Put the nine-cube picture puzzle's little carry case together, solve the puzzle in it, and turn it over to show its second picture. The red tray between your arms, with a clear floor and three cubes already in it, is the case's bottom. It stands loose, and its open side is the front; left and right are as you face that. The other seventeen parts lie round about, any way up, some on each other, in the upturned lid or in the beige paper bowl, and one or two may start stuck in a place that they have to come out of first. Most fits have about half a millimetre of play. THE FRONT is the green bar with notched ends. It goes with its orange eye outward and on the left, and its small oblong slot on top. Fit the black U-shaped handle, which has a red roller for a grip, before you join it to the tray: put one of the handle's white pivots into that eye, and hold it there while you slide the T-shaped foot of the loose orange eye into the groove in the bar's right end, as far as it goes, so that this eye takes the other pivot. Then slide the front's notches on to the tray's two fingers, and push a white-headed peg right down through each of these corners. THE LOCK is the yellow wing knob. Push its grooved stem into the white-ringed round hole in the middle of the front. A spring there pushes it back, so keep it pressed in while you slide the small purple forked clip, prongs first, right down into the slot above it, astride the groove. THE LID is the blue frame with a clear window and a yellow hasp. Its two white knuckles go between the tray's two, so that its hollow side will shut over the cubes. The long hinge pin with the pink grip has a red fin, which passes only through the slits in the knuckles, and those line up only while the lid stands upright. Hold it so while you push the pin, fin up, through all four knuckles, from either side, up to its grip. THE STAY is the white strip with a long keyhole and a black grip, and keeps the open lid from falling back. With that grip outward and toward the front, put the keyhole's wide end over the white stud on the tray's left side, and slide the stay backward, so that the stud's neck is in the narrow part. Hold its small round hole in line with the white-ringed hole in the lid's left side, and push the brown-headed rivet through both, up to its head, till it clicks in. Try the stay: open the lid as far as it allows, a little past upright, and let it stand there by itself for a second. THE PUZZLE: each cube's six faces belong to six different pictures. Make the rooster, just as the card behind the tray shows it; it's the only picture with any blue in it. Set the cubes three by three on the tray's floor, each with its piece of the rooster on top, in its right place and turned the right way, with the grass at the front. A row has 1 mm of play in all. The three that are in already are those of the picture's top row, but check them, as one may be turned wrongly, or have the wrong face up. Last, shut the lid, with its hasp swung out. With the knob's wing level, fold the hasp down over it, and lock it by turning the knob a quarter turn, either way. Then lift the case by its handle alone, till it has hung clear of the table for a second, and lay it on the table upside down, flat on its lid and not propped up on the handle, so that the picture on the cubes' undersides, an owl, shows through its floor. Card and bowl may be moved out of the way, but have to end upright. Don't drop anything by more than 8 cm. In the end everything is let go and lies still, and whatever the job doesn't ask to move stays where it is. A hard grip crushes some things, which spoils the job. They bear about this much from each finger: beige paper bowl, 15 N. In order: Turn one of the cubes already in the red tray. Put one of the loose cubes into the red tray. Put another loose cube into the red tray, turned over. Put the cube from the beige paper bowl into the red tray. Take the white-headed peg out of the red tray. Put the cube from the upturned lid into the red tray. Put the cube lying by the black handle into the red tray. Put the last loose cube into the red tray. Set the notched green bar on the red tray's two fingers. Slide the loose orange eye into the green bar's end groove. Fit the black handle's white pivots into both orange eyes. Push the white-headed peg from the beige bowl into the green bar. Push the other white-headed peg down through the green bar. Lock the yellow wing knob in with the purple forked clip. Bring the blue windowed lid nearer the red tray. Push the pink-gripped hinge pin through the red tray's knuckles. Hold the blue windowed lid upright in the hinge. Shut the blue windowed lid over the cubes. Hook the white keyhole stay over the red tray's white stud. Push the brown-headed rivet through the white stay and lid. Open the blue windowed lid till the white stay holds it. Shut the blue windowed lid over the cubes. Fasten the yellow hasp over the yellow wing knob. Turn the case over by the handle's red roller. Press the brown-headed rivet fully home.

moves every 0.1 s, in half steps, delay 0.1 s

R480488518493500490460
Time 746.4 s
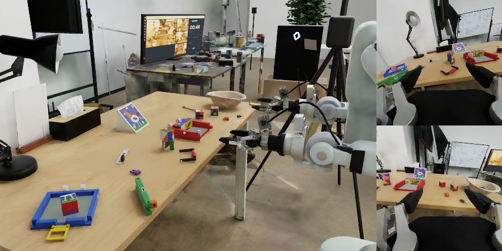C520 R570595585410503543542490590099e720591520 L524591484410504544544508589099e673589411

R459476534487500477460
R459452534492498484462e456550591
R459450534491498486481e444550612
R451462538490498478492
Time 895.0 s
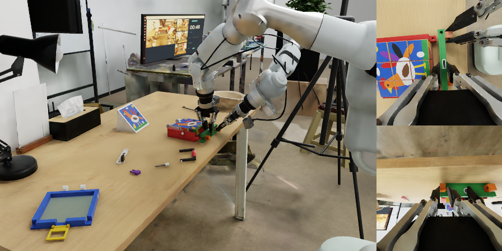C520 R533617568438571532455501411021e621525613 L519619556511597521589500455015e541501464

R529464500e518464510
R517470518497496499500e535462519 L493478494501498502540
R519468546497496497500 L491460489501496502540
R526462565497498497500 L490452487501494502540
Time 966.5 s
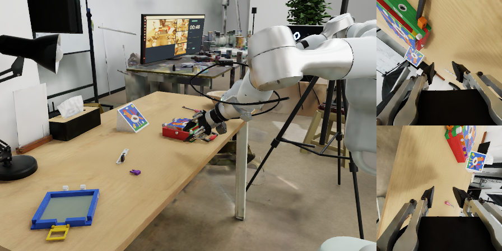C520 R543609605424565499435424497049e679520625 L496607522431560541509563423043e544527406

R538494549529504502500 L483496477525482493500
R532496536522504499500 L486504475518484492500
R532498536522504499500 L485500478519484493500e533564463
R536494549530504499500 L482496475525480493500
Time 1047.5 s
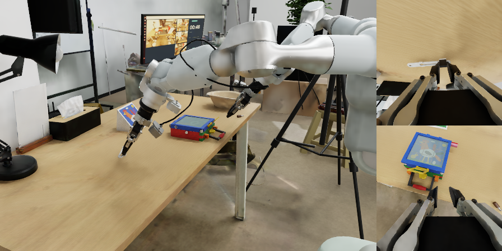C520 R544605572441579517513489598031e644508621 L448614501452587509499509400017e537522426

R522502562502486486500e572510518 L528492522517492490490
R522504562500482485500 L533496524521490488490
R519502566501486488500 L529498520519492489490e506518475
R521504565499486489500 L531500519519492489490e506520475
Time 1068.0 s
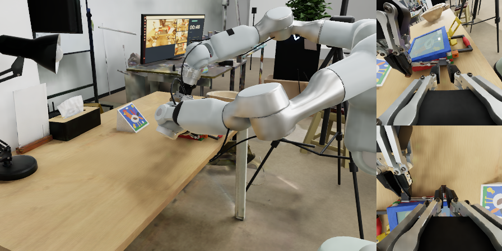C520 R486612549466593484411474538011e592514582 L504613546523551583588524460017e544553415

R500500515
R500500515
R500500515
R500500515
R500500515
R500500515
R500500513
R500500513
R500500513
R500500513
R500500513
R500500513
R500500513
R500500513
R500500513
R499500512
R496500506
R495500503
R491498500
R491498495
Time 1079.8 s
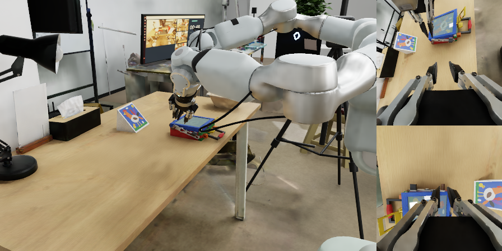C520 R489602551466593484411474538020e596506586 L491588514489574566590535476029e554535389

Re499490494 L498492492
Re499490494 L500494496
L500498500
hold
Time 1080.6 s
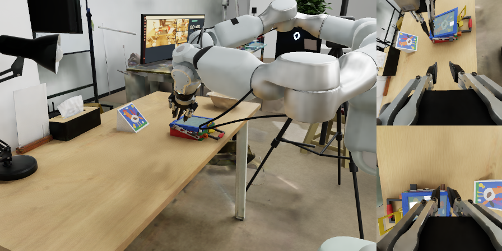C520 R489602551466593484411474538020e596505586 L490587513488575565590536476029e554534389

hold
hold
R513492500499516503540
R529486502498532505540
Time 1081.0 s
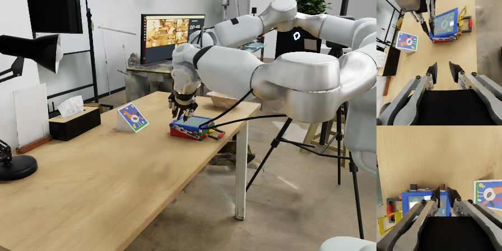C520 R489602552464592486414473543031e598504587 L490587513488575565590536476029e554534389

R542484496496534506534
R544488491496532506516
R545490493496532506506e525414486
R545492508500534504500e524424485
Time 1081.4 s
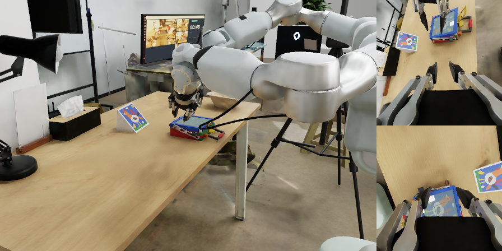C520 R496598550457590492430472566065e604498592 L490587513488575565590536476029e554534389

R545494506501534506500
R545496501497532508500
R547498496493532508500
R541496494493532508500e520472504
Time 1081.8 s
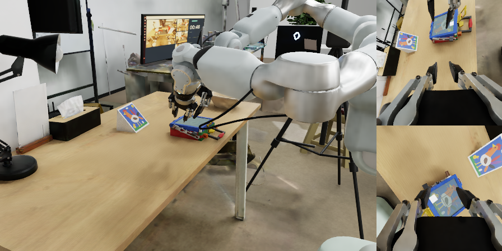C520 R504597552451587503452469582065e608489592 L490587513488575565590536476029e554534389

R541496490492530510500e516462492
R542496500494532511500
R547502501493532510500
R543500498492532512500
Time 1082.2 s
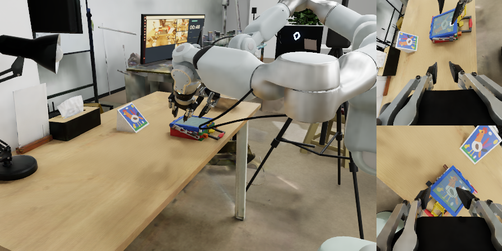C520 R511596551446583510473471592065e611486593 L490587513488575565590536476029e554534389

R541498492491530513500
R543500493489530514500
R541504494489530514500
R543506493489528514500
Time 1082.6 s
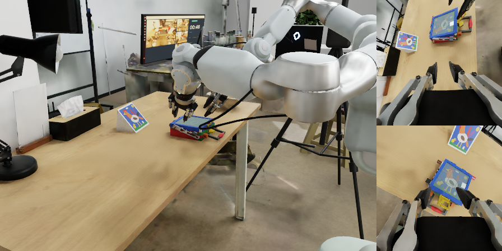C520 R518596551440577520502477597065e613488596 L490587513488575565590536476029e554534389

R543504493487528515500
R544506495487530515500
R539508493489526514500e496536515
R533510491491520513500e495536513
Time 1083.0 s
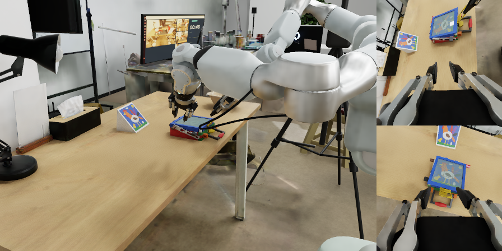C520 R525596552436572527523485596065e613491598 L490587513488575565590536476029e554534389

R528508494492516510500
R515504495495508504500
R511502495495506504500
R512502497494510507500
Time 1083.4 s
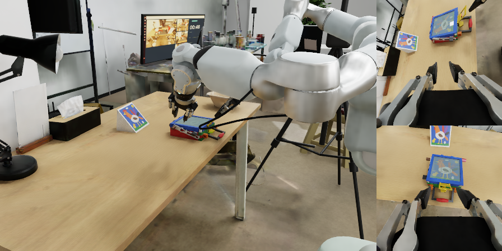C520 R529597551434569531535492593065e611496599 L490587513488575565590536476029e554534389

R516506497494510507500
R515506495494510507500
R517506494494510507500
R511506495497504503500e492498493
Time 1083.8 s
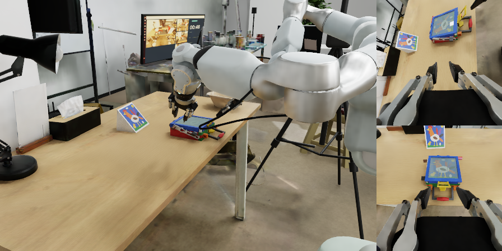C520 R532597551433566534543498590065e610497599 L490587513488575565590536476029e554534389

R507504497e497494493
R500500500
hold
hold
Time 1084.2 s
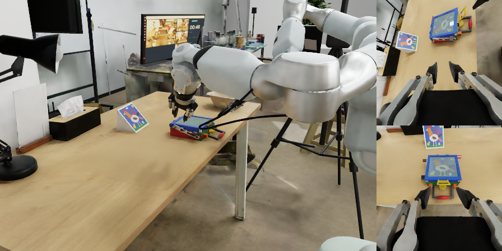C520 R533598551433566534543498590065e609498598 L490587513488575565590536476029e554534389

hold
R482520513
R465542525499502498500
R475532522
R482520513
R480518509
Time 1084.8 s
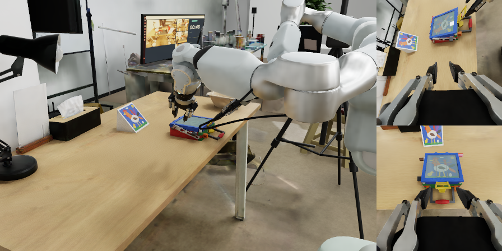C520 R527603554434567534544498590065e608501599 L490587513488575565590536476029e554534389

R488516508500500500467e502520508
R495506504500500500467e503514507
R501500502498500501476
R499498503500500500492
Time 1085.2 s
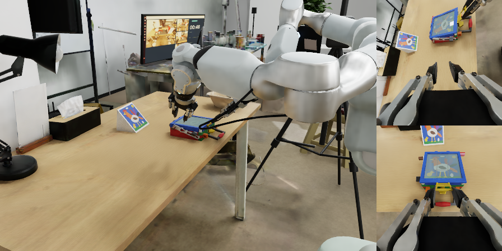C520 R526605555434567533543498590041e608503599 L490587513488575565590536476029e554534389

R498498501500500500492
R498498501500500500492
R495472503
R489448505
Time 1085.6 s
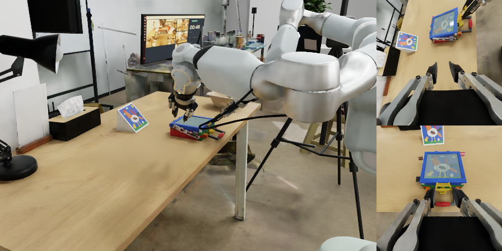C520 R526604555434568533543497590041e609502600 L490587513488575565590536476029e554534389

R484434508
R480434509
R475436512
R471438513
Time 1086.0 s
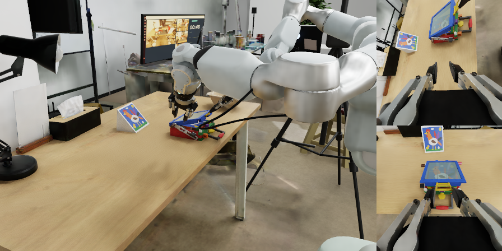C520 R523592557434568533543497590041e613497601 L490587513488575565590536476029e554534389

R466442518
R463444519e517496512
R459448521e512502512
R457452522
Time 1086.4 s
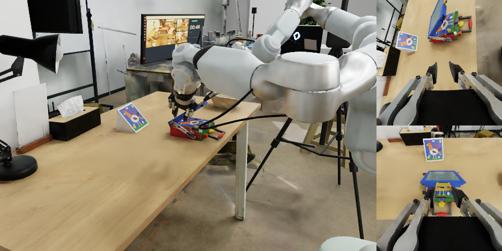C520 R516582560434567533543497590041e616494602 L490587513488575565590536476029e554534389

R454458524
R451460527
R451466527e497516503
R448470526e494522505
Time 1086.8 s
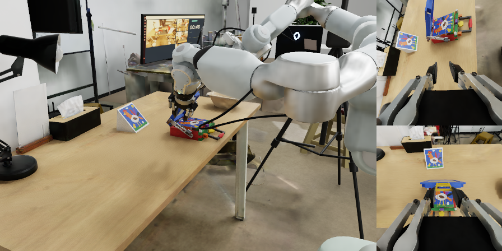C520 R507574564434567533543497590041e617494603 L490587513488575565590536476029e554534389

R447478529
R445480530
R445486528
R443490529e480526494
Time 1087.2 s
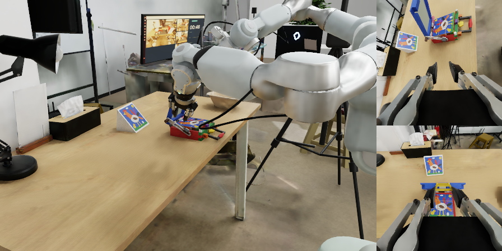C520 R496571570434567533543498590041e614497602 L490587513488575565590536476029e554534389

R446496527e480532496
R454500525
R463502519
R472502515
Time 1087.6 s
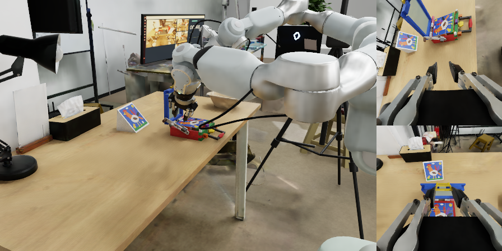C520 R487570575434567533543498590041e611500601 L490587513488575565590536476029e554534389

R477502513
R480502509
R484502508
R485502507
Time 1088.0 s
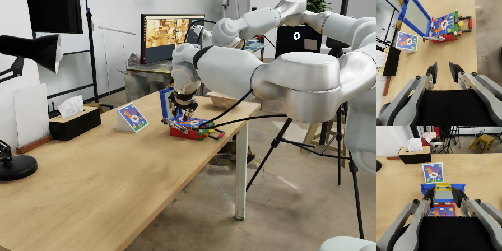C520 R483571577434567533543498590041e609502600 L490587513488575565590536476029e554534389

R485502507
R485502507
R487502506e493514499
R491500504e496514500
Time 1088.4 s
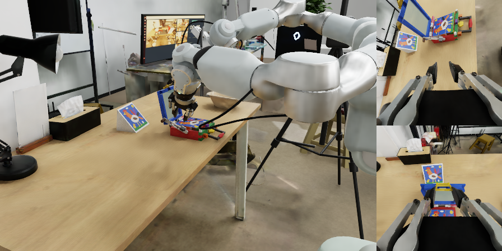C520 R481572578434567533543498590041e608502599 L490587513488575565590536476029e554534389

R496500502
hold
hold
hold
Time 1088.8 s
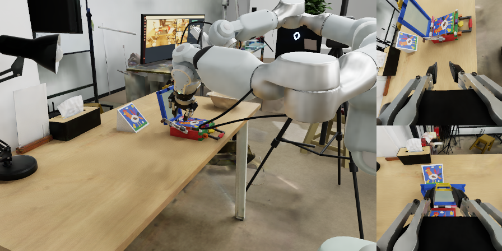C520 R480572578434567533543498590041e608504599 L490587513488575565590536476029e554534389

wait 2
R498498501500500500522
R500498500500500500522
R502500499500500500517
R501502497500500500505
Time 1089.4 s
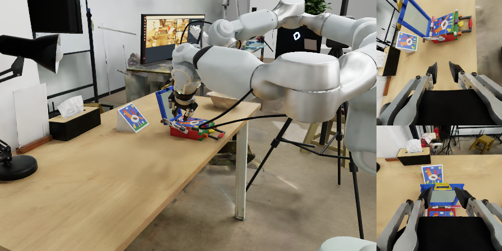C520 R480572578434567534543498590061e608504599 L490587513488575565590536476029e554534389

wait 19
R496500502
R490502502
R493500503500500500470
R497500503500500500470
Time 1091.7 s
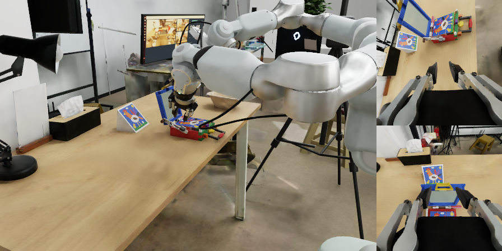C520 R479572578434567534543498590053e607504599 L490587513488575565590536476029e554534389

R499498503500500500479
R499498503500500500492
R499498503500500500492
R499498503500500500492
R520492491
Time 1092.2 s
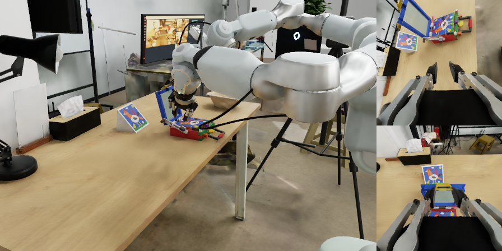C520 R479572578434567533543498590041e608504599 L490587513488575565590536476029e554534389

R544486480
R557486471
R559490471
R559498471e524510524
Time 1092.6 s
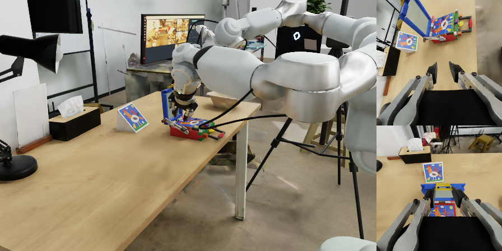C520 R489570573434567534544498590041e611503602 L490587513488575565590536476029e554534389

R557502471e522516523
R557510471
R557514471
R555520472
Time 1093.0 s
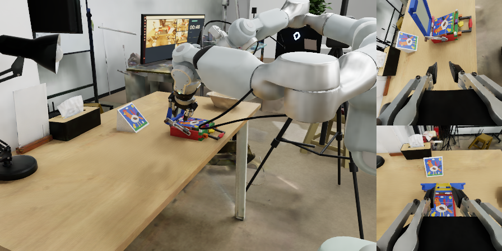C520 R500571568434567534544498590041e615504605 L490587513488575565590536476029e554534389

R555524472
R554532473
R552536474
R548542476
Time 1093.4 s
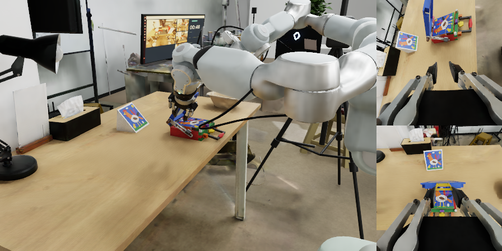C520 R510576563434567534544498590041e617505607 L490587513488575565590536476029e554534389

R546546476
R543552478e496498495
R541556479e492496493
R536556483
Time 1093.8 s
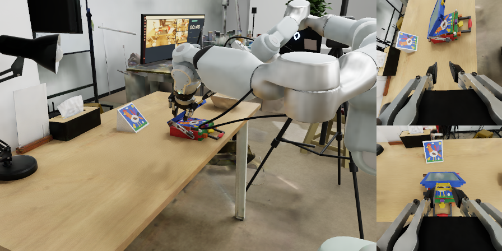C520 R519586558434567534544498590041e616507607 L490587513488575565590536476029e554534389

R531556486
R525556488
R518550492
R513540494e485500487
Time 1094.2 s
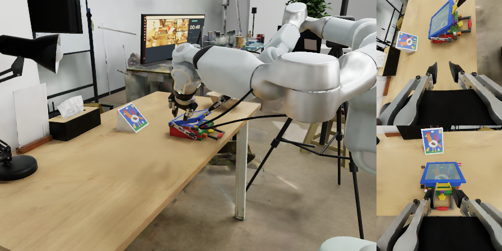C520 R524596556434567533543498590041e614509606 L490587513488575565590536476029e554534389

R509532496e485492487
R505522497
R504518498
R503516497
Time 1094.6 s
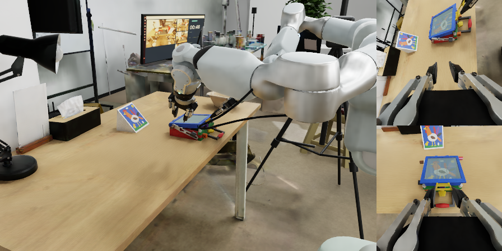C520 R525602556434567534543498590041e612510604 L490587513488575565590536476029e554534389

R503514497
R503514497e491488489
R503514497e490484487
R502512499
